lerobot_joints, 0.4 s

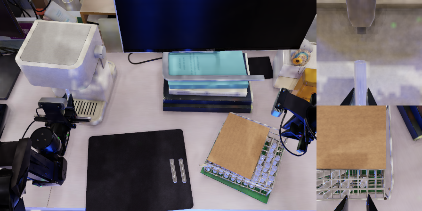R joints -11 106 97 -73 -27 -73, 384 -293 161, 17 41 -90, 91 -42 -2, 17. L joints 4 126 48 83 7 -1, 526 314 107, 100 -6 6, -6 -100 2, 10. Camera 3 -1 866, 54 4 -84, 2 -100 -4
{"right_j1.pos": -10.9, "right_j2.pos": 105.5, "right_j3.pos": 97.5, "right_j4.pos": -73.5, "right_j5.pos": -26.5, "right_j6.pos": -73.0, "right_grip.pos": 20, "left_j1.pos": 3.9, "left_j2.pos": 125.7, "left_j3.pos": 48.4, "left_j4.pos": 83.5, "left_j5.pos": 7.4, "left_j6.pos": -0.9, "left_grip.pos": 12}

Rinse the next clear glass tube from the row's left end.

{"right_j1.pos": -10.9, "right_j2.pos": 105.5, "right_j3.pos": 97.5, "right_j4.pos": -73.5, "right_j5.pos": -26.6, "right_j6.pos": -73.0, "right_grip.pos": 21, "left_j1.pos": 4.0, "left_j2.pos": 128.7, "left_j3.pos": 50.9, "left_j4.pos": 89.0, "left_j5.pos": 8.2, "left_j6.pos": -1.1, "left_grip.pos": 4}
